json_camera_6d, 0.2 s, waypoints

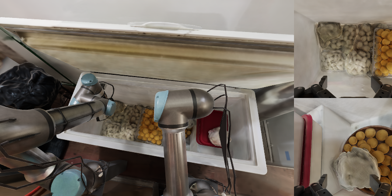R 274 156 1123, 59 51 63, -76 10 64, 84. L -290 57 955, 5 50 86, 98 13 -13, 87. Camera 1456, -7 -37 -92
{"right": {"position": [0.274, 0.156, 1.123], "rotation": [-0.261, 0.855, -0.449, -0.763, 0.102, 0.638], "gripper": 0.084}, "left": {"position": [-0.290, 0.057, 0.955], "rotation": [0.177, -0.855, 0.488, 0.983, 0.130, -0.129], "gripper": 0.087}}

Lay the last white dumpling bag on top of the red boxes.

{"right": {"position": [0.277, 0.158, 1.138], "rotation": [-0.251, 0.863, -0.438, -0.770, 0.096, 0.631], "gripper": 0.084}, "left": {"position": [-0.290, 0.057, 0.955], "rotation": [0.177, -0.854, 0.489, 0.983, 0.129, -0.131], "gripper": 0.087}}
